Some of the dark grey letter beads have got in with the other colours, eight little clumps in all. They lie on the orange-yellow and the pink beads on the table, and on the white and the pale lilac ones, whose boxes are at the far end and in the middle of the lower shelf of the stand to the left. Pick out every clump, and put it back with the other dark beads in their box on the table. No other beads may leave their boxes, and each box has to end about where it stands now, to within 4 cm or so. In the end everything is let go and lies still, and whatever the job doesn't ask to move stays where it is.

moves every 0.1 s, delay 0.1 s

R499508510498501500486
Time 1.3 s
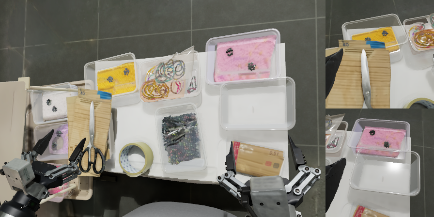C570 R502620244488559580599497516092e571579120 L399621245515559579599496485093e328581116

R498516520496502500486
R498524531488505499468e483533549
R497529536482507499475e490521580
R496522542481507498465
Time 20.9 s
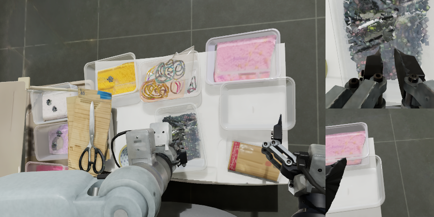C570 R524624254507562578600499492091e587533156 L454663236497598518600502507013e369563215

L500510504501500500516
L501503503501500500516e506490506
L503499503500501500513e505488507
L502497506501501500505
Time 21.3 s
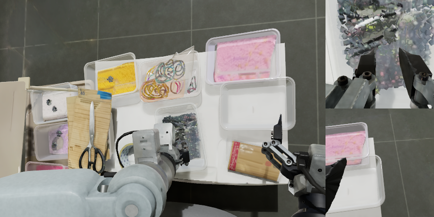C570 R524624254507562578600499492091e587533156 L453666236497598518600502506027e371563216

L501498504
L502498503
L502498502
L501498502
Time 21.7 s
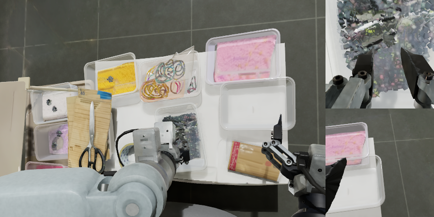C570 R524624254507562578600499492091e587533156 L454666237497598518600502506027e371562216

L501498501
hold
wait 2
L499486500500499501500
L497473500
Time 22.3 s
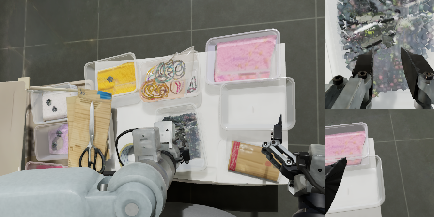C570 R524624254507562578600499492091e587533156 L453664236496598518600503507027e369560217

L483465513499498501500
L467465523498497502500
L454474537499495503500
L451484539498495503500e475478495
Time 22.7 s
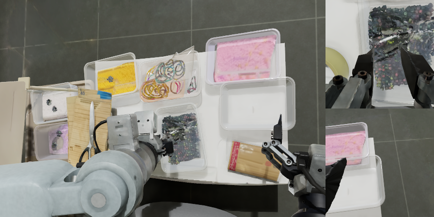C570 R524624254507562578600499492091e587533156 L443650245494599516599505510027e363553216

L446493542497493504500e479483494
L445496544497493504500
L445500543497493504500
L445501545498493504500
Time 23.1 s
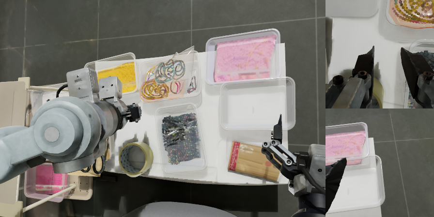C570 R524624254507562578600499492091e587533156 L422649261487599510598511518027e356547215

L446504543498494504500
L446507542498494504500
L454512534498495503500e501509499
L463516526499496502500e502511499
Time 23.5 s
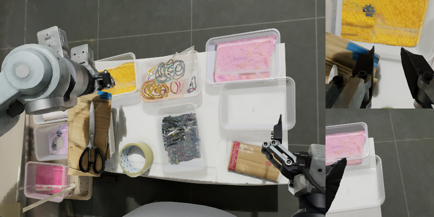C570 R524624254507562578600499492091e587533156 L403651278482598507596516524027e355547214

L478520514
L486521508
L493514502
L496506499
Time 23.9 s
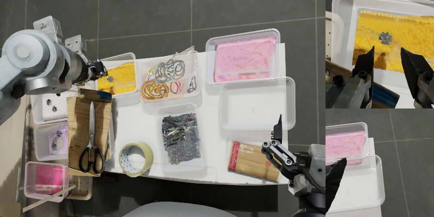C570 R524624254507562578600499492091e587533156 L397658282482598506595516526027e356550214

L498501500
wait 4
L498511500
L497520500
L495525498
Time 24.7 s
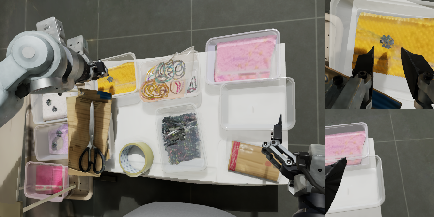C570 R524624254507562578600499492091e587533156 L397661283482598506595516525027e357552214

L495522499
L496517499
L498513500
L498508500500501500488
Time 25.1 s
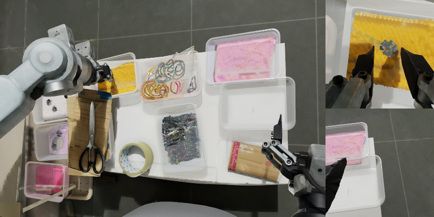C570 R524624254507562578600499492091e587533156 L395669283482598506595516526027e358555214

L499504500500501500488
L499502499499500500475
L499502499499500500481
L499501499500500500487
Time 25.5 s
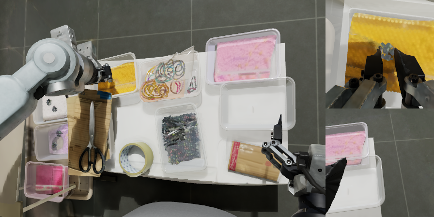C570 R524624254507562578600499492091e587533156 L395670283482598506596516524013e359556214

L499501499500499500487
L500501499500499500487
hold
L501491498
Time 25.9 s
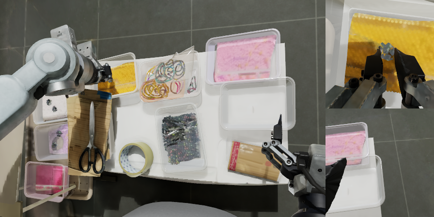C570 R524624254507562578600499492091e587533156 L395670283482598506595516525013e358555214

L503482498
L512467496502502499490
L519457491502504498490
L534461478503506498490
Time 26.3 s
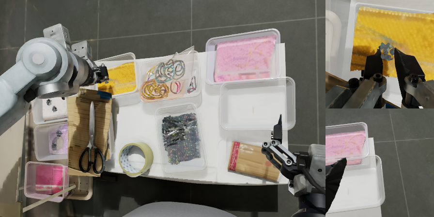C570 R524624254507562578600499492091e587533156 L398659280482598506596516523013e355552213

L545468470504507498490
L553480460503509497490
L553485460503508497490
L552492459503508498490
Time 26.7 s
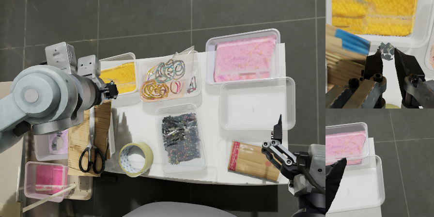C570 R524624254507562578600499492091e587533156 L415650266485598513598512516013e353549213

L553496458504509498490
L552501456503508498490
L551505456502508498490
L547512461502507498490
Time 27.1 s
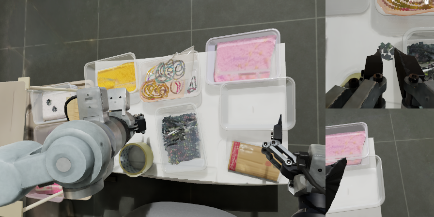C570 R524624254507562578600499492091e587533156 L436650249490598519599509506013e359552215

L541519465502505499490
L527525477501503500490e526505509
L516527487e521501508
L503522500
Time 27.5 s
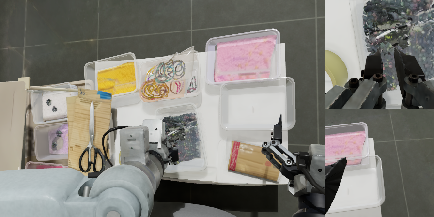C570 R524624254507562578600499492091e587533156 L449659238492598521600508501013e369557218

L500519502
L499511502500500500515
L500505501500500500515
L501500502501500500513e503492504
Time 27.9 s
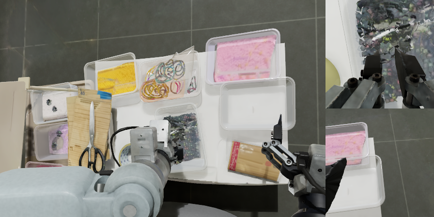C570 R524624254507562578600499492091e587533156 L449665239492597521600508501023e371558218

L501500501501500500505e503492504
L500498502
hold
hold
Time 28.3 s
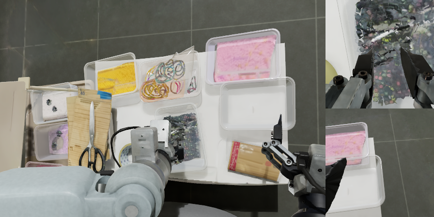C570 R524624254507562578600499492091e587533156 L449665239492597521600508501027e372556219

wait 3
L493488500500500502500
L486476500499501504500
L471467501500502506500
L458465499500502508500
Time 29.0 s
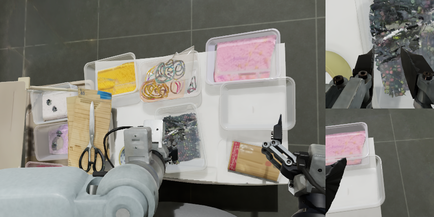C570 R524624254507562578600499492091e587533156 L442657239487597521599514500027e368550219

L445473497499502509500
L439482496499503509500e468468491
L434489495499502509500e467469487
L435491496500502509500
